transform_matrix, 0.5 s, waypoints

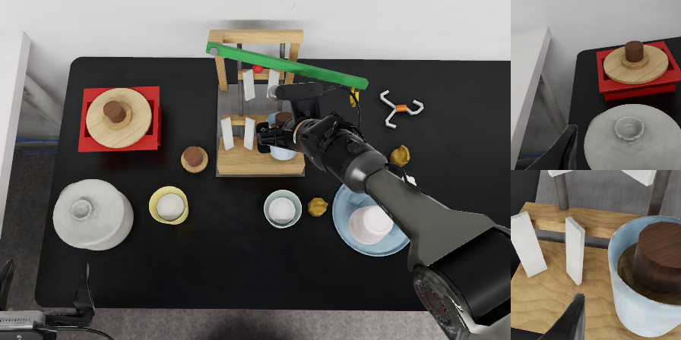R 435 -80 148, 42 14 -90, 14 -99 -10, 96. L 177 305 241, 94 4 -33, -2 -98 -18, 100. Camera 149 -6 859, 28 -1 -96, -2 -100 0
right matrix: 0.899 0.136 0.416 0.435 0.082 -0.986 0.144 -0.080 0.429 -0.095 -0.898 0.148; gripper: 0.096
left matrix: 0.334 -0.021 0.942 0.177 -0.172 -0.984 0.039 0.305 0.927 -0.175 -0.332 0.241; gripper: 0.100

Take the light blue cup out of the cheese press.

right matrix: 0.898 0.136 0.418 0.457 0.081 -0.986 0.146 -0.070 0.432 -0.097 -0.897 0.101; gripper: 0.095
